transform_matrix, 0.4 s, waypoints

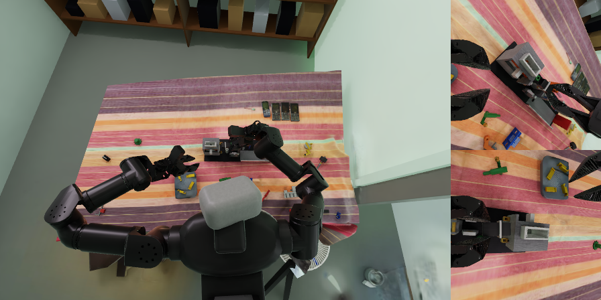R 446 -29 157, 4 53 -85, 100 1 6, 25. L 352 156 189, 33 -56 -76, -79 -60 10, 32. Camera 66 0 1286, 30 0 -96, -5 -100 -2
right matrix: -0.037 0.998 0.044 0.446 0.849 0.008 0.529 -0.029 0.527 0.057 -0.848 0.157; gripper: 0.025
left matrix: 0.513 -0.791 0.334 0.352 -0.566 -0.604 -0.561 0.156 0.646 0.099 -0.757 0.189; gripper: 0.032

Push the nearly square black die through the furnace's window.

right matrix: 0.044 0.998 0.034 0.448 0.860 -0.055 0.507 -0.023 0.508 0.007 -0.861 0.131; gripper: 0.000
left matrix: 0.456 -0.787 0.415 0.346 -0.565 -0.616 -0.548 0.154 0.688 0.015 -0.726 0.169; gripper: 0.033
